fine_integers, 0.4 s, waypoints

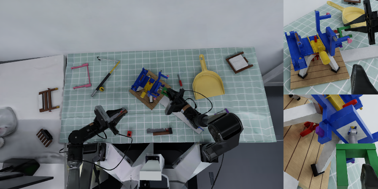R 314 -100 120, 79 55 -28, 50 -28 82, 10. L 165 138 256, 56 -74 -37, -80 -60 -1, 22. Camera 0 -11 1062, 30 6 -95, 1 -100 -6
31369,-10001,12038,15961,17058,17058,957,16468,13836,25594,20156,-10129,13746,2172

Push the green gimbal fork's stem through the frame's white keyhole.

31567,-9799,12038,15620,16984,17110,0,16484,13825,25575,20113,-10147,13752,2248
